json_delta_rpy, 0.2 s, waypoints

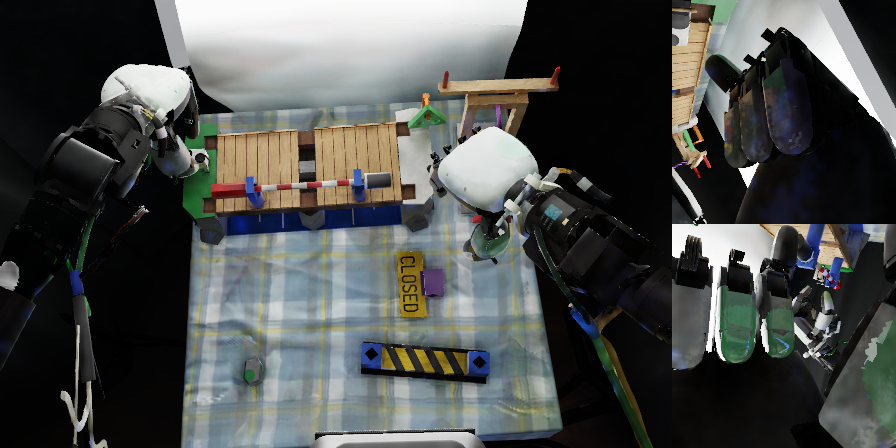R 471 -104 145, -19 58 -79, -90 -42 -9, 64, tips 49 120 68, 57 33 77, 29 84 -6, 46 77 -14, 60 74 -27. L 572 242 151, -7 -43 -90, 100 2 -8, 34, tips 24 -100 79, 28 -45 85, 19 -76 9, 36 -75 -1, 51 -74 -12. Camera 165 -7 924, 36 6 -93, 1 -100 -6

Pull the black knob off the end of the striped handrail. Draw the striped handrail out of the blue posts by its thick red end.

{"right": {"position": {"x": 29.7, "y": 47.4, "z": 22.7}, "rotation": {"roll": -5.2, "pitch": 0.7, "yaw": -7.6}, "grip": 0.47, "thumb": {"thumb_x": 0.9, "thumb_y": -6.6, "thumb_z": -0.5}, "index": {"index_x": 0.7, "index_y": 6.8, "index_z": -1.2}}, "left": {"position": {"x": -23.6, "y": -19.3, "z": 18.0}, "rotation": {"roll": -0.3, "pitch": -2.5, "yaw": 1.6}, "grip": 0.48, "thumb": {"thumb_x": -0.3, "thumb_y": -1.8, "thumb_z": 0.4}, "index": {"index_x": -0.1, "index_y": 1.8, "index_z": 0.6}}}
